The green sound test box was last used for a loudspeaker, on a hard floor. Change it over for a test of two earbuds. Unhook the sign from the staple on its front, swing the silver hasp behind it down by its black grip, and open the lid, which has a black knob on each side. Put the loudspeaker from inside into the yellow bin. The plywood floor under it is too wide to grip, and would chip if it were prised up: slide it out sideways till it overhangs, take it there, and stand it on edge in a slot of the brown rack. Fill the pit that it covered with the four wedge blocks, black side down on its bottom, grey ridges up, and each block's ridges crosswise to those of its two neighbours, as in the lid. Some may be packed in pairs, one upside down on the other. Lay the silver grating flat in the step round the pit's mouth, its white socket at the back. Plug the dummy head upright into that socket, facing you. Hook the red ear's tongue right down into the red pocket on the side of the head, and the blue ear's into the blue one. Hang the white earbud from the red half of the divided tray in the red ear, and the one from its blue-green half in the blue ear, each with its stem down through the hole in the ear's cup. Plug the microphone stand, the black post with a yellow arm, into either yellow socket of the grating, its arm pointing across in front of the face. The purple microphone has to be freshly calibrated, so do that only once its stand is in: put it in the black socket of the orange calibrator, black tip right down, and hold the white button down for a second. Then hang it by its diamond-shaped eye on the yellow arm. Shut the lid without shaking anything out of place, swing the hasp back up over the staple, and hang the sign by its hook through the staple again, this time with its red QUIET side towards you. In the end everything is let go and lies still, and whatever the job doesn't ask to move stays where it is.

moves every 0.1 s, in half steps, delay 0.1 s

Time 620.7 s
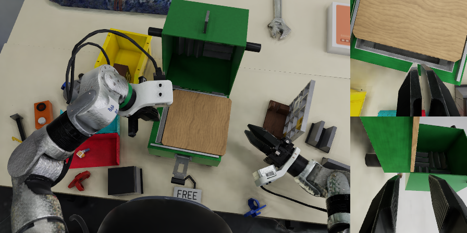C566 R541646310425501567500400500028e570621245 L491640311549587503507499400000e442609278

hold
hold
L500510500
L502522500
L502530500
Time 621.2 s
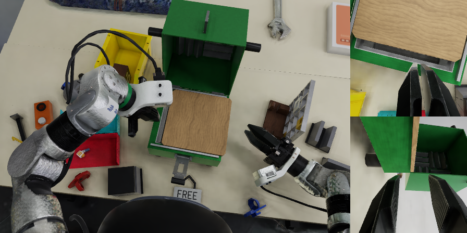C566 R541646310425501567500400500028e570621245 L491640311549587502507499400000e442610278

L504532500
L502520502
L502508502
L512502501
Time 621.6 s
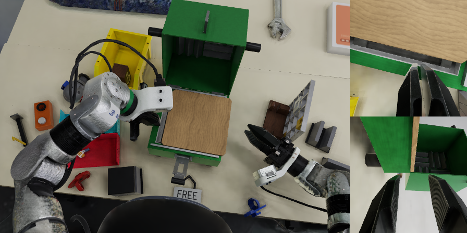C566 R541646310425501567500400500028e570621245 L491645311550587502507498400000e442613277

L522502496
L530500495
L528500496
L526502496
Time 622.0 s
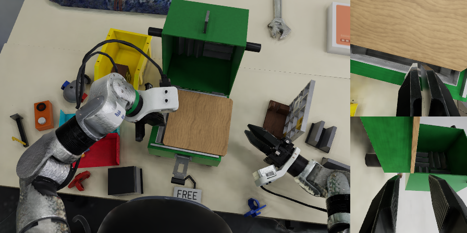C566 R541646310425501567500400500028e570621245 L495645310551586502507498400000e444613278

L520504494
L518504494
L518506494
L519506492
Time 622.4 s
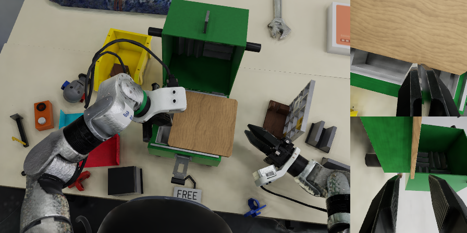C566 R541646310425501567500400500027e570621245 L498644310551586503508498400000e446613279

L518506494
L514506495
L508506495
L502506498
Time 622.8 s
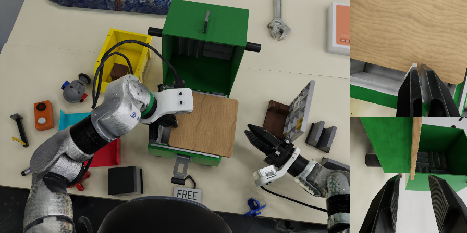C566 R541646310425501567500400500027e570621245 L501644309551586502507498400000e448613280

L500506498
L500506498
L500506498
L500506498
L500506498
L500506498
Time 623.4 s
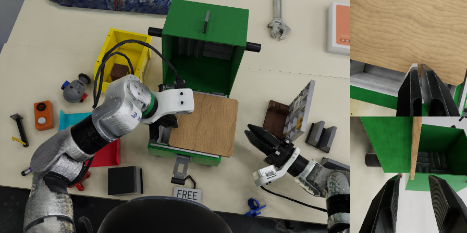C566 R541646310425501567500400500027e570620245 L501644309550586502507499400000e449613280

L500506498
L500506498
R501470470496492502500 L488476501
R503438442490484505500 L474448502
R481472486498492504500 L454438520519498486500
R454524546510506501500 L439446536536498471500
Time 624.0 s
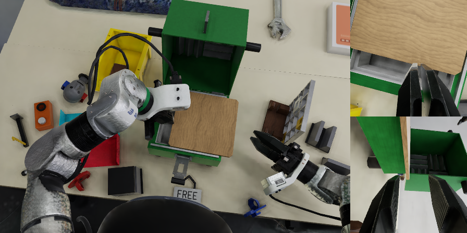C566 R542642305423504563499400504027e573618241 L498640311549587504509500400000e446611279

R467542553510512499500 L434448544555498461500
R498530524501508492500 L434440550565498460500
R506510503499502494500 L434434544571494462500
L429428542573490463500
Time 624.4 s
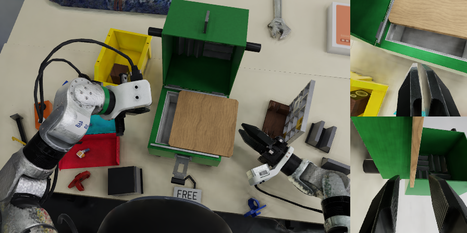C566 R537646311425501567500400500027e570622244 L484636317563573528516524404000e433617269

L427422533575486467500
L422420527576482469500
L419418517576478471500
L415420512574474473500
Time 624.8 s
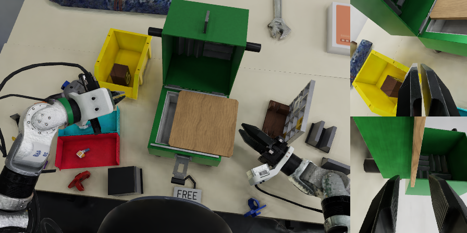C566 R537646311425501567499400500027e570621244 L472631321569548555530550419000e426623255

L440440507551482483500
L470460503528492494500
L492478499510500499500
L498490498
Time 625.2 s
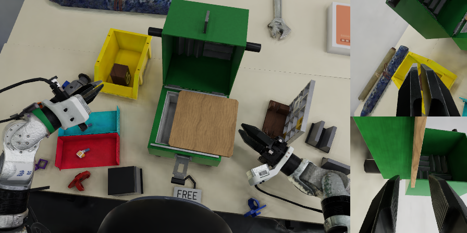C566 R537646311425501566499400500027e570621244 L462622323565520573545568442000e426628247

L498494498
L498494498
L498494498
hold
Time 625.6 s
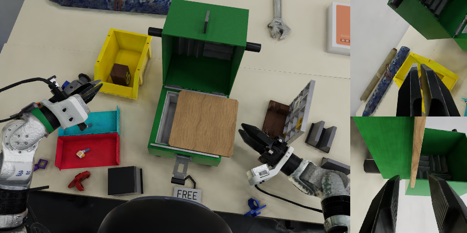C566 R537646311425501566499400500027e570621244 L461621323565519573545569443000e426628247

hold
hold
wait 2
R489498509
R479496518
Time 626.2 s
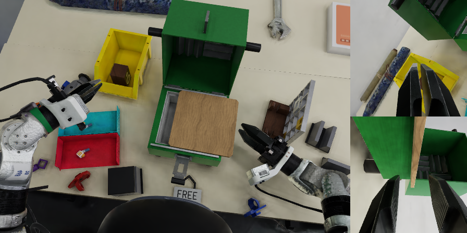C566 R537646311425501566499400500027e570622245 L461621323566518573545569443000e426628247

R472498525
R472498525
R478500520
R483500518
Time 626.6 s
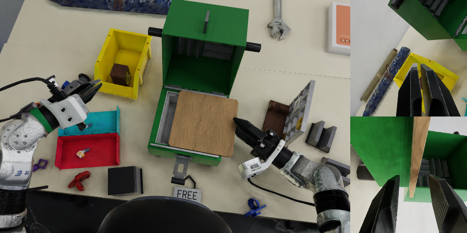C566 R532645315425501566498400500027e568623247 L461621323566519573545569443000e426627247

R491502511
R496502504
hold
hold
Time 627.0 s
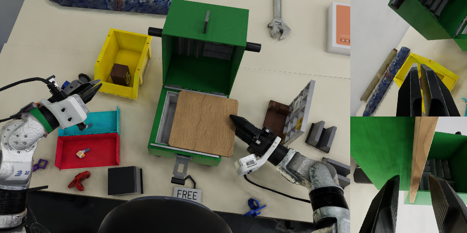C566 R531645316425501566498400500027e567623248 L461621323565519573545569443000e426627247

hold
R500500502498502502473
R500500502498502502473
R500500500500502502487
hold
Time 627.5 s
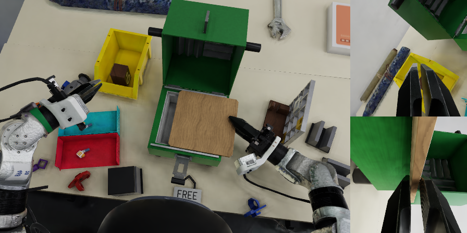C566 R531645316425501566499400500006e567623248 L461621323565519573545569443000e426627247

hold
hold
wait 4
R500472500
R500442500
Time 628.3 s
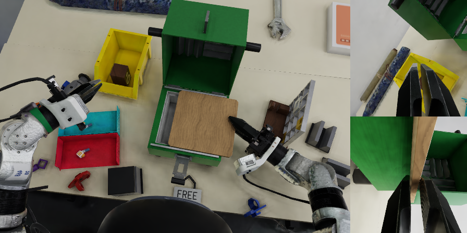C566 R531645316425501567499400500006e568623247 L461621323565519573545569443000e426627247

R489402491504498518496
R477366486513498539496
R480354482517504557496
R492350483516512567496
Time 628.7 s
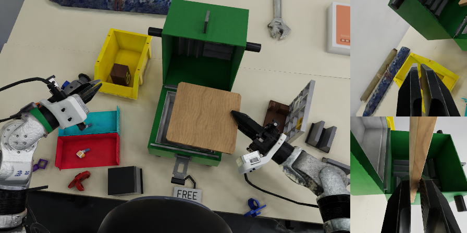C566 R530632315427493567509400500006e571621242 L461621323565519573545569443000e426627247

R513364489514522571496
R527378492512528571496
R542406498506534570496e481538462
R548420500504536568496e473542466
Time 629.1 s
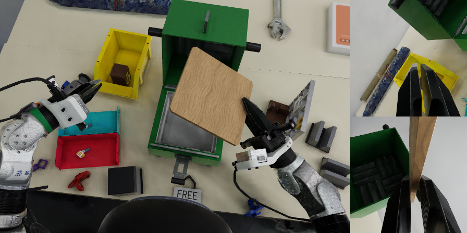C566 R532612313446464576547412491006e571624234 L461621323565519573545569443000e426627247

R555448505495538563496
R555470505489538557496
R551498508479538556496
R545516508473536555496
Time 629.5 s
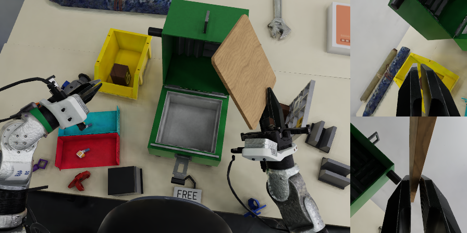C566 R542606314483455587573435481006e565631229 L461621323565519573545569443000e426627247

R539534507467534553496
R533546505462532552496
R524558502458528548496
R518562500456524546496
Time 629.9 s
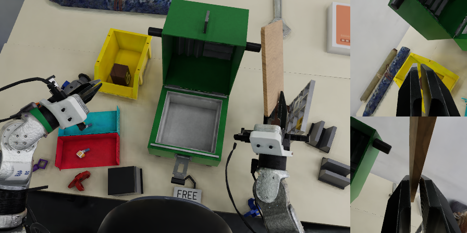C566 R550614316515476596587457476006e558637229 L461621323565519573545569443000e426627247

R514568495454522544496
R511574491452520544496
R511578485450520543496
R514578479448518543496
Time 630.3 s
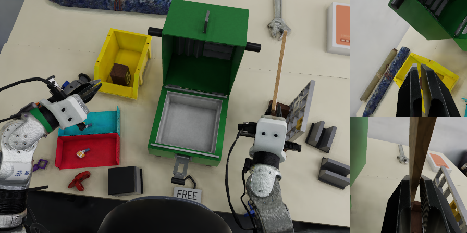C566 R553628315530512594593477473006e550642233 L461621323565519573545569443000e426627247

R516564477457514534496
R518548478466510525496
R520538480472510521496
R519534482474508520496
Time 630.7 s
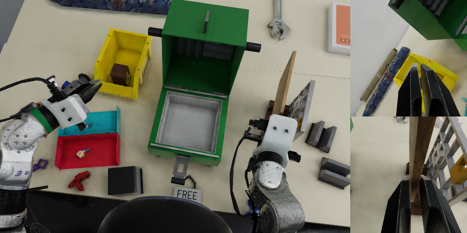C566 R556640311533543584594489468006e542643240 L461621323565519573545569443000e426627247

R511524489483504514496
R500510496492500505496
R492496503
R492492505
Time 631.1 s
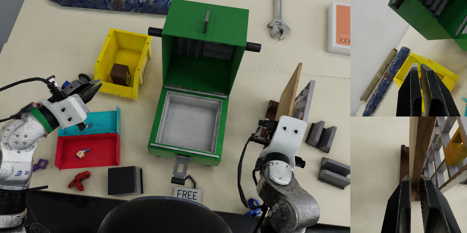C566 R559645308533554577594493465006e542642243 L461621323565519573545569443000e426627247

R493492507
R493492507
R492494505
R494496505
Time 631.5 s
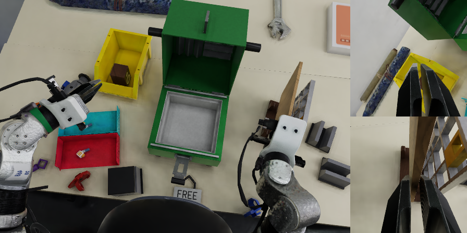C566 R559644309533554578594493465006e542642243 L461621323565519573545569443000e426627247

R496496502
R496498502
hold
hold
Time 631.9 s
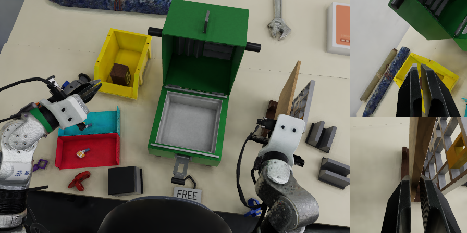C566 R559644309533554578594492466006e542642243 L461621323565519573545569443000e426627247

hold
hold
R500512500504500498496
R500524500508500495496
R500526500506502495496
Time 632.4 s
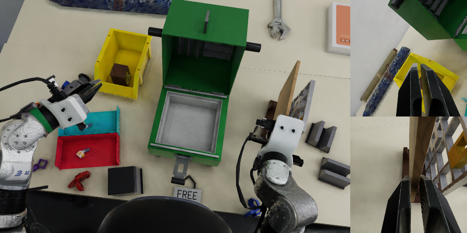C566 R558645309532552579594492466006e543642241 L461621323565519573545569443000e426627247

R500516504506502497496
R500514504e514500481
R504520500e516498478
R502514500
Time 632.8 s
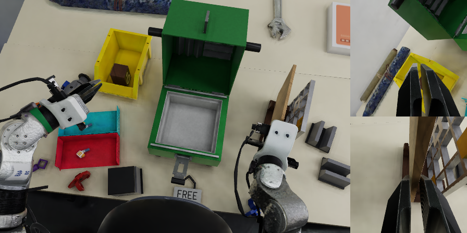C566 R558649309534550580594491466006e545643235 L461621323565519573545569443000e426627247

R500512500
R504512500
R504512498
R504514498
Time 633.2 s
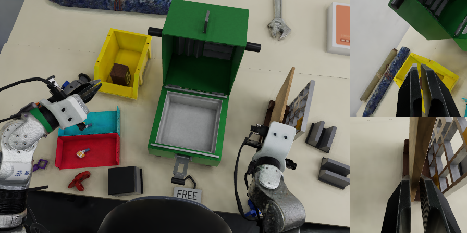C566 R558651309534550580594492466006e547643233 L461621323565519573545569443000e426627247

R502516498
R504514498
R502506500
R502502498
